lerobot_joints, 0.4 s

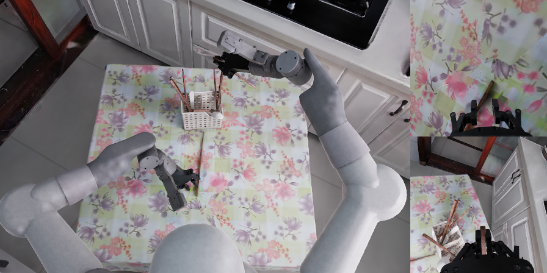R joints 105 31 -93 -60 60 23 45, 644 -29 404, 47 70 -55, 88 -32 35, 7. L joints -83 43 100 -98 -8 -19 -57, 355 53 86, -13 -47 -87, -42 82 -38, 24. Camera 39 1 1243, 40 0 -92, 2 -100 1
{"right_j1.pos": 105.1, "right_j2.pos": 30.9, "right_j3.pos": -93.1, "right_j4.pos": -60.0, "right_j5.pos": 60.1, "right_j6.pos": 23.4, "right_j7.pos": 45.4, "right_grip.pos": 9, "left_j1.pos": -82.8, "left_j2.pos": 43.1, "left_j3.pos": 100.3, "left_j4.pos": -98.3, "left_j5.pos": -7.5, "left_j6.pos": -19.1, "left_j7.pos": -56.8, "left_grip.pos": 34}

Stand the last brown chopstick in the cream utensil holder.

{"right_j1.pos": 100.5, "right_j2.pos": 33.3, "right_j3.pos": -87.8, "right_j4.pos": -62.9, "right_j5.pos": 68.2, "right_j6.pos": 25.1, "right_j7.pos": 34.9, "right_grip.pos": 0, "left_j1.pos": -84.4, "left_j2.pos": 37.3, "left_j3.pos": 102.5, "left_j4.pos": -100.0, "left_j5.pos": 0.1, "left_j6.pos": -16.3, "left_j7.pos": -59.4, "left_grip.pos": 34}
